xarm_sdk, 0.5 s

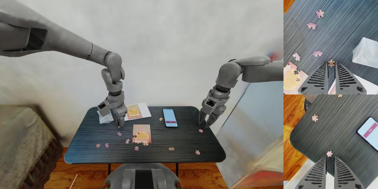R 313 -343 57, 0 0 -100, 77 64 0, 24. L 339 142 15, 0 0 -100, 77 64 0, 21. Base. Camera -112 23 576, 81 -2 -59, -1 -100 1
right.set_servo_cartesian([312.6, -343.3, 57.0, 180.0, 0.0, 129.8])
right.set_gripper_position(170)
left.set_servo_cartesian([338.6, 141.8, 14.8, 179.9, 0.1, 129.9])
left.set_gripper_position(150)
base.move(0.0, 0.0, 0.0)

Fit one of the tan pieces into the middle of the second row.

right.set_servo_cartesian([312.4, -343.2, 56.9, 180.0, 0.0, 129.8])
right.set_gripper_position(172)
left.set_servo_cartesian([337.8, 140.9, 19.9, 179.9, 0.2, 128.5])
left.set_gripper_position(110)
base.move(0.0, 0.1, 0.0)
